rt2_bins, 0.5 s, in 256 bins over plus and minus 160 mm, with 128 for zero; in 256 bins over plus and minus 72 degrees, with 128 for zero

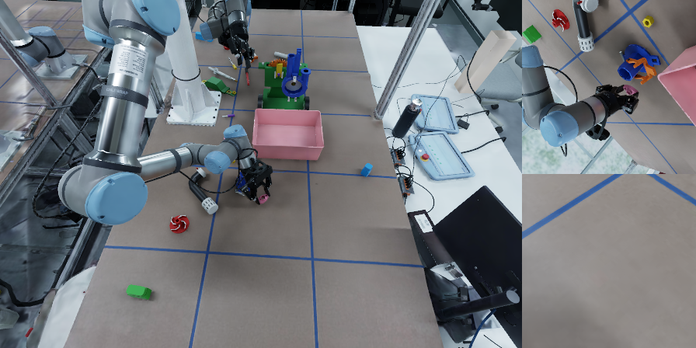R 396 -578 46, 35 -35 -87, -70 -71 1, 54. L 295 -129 362, 21 -88 -43, 64 45 -63, 44. Camera 420 -1132 1012, -3 57 -82, 100 5 0

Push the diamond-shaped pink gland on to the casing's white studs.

0 125 149 141 136 129 128 217 128 129 127 127 128 129 125
